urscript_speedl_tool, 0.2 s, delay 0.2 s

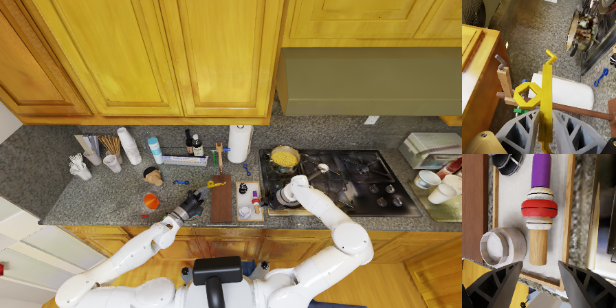R 169 1039 541, -50 86 11, 87 50 4, 36. L -141 873 561, 60 2 80, 13 99 -12, 12. Camera 1111, -1 74 68, 100 1 0

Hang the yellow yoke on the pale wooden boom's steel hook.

speedl(in_tool([-0.002, 0.004, -0.001, -0.02, -0.01, 0.00]), a=5) # right
rq_move(136) # right
speedl(in_tool([0.060, -0.022, 0.053, 0.01, 0.18, 0.21]), a=5) # left
rq_move(255) # left
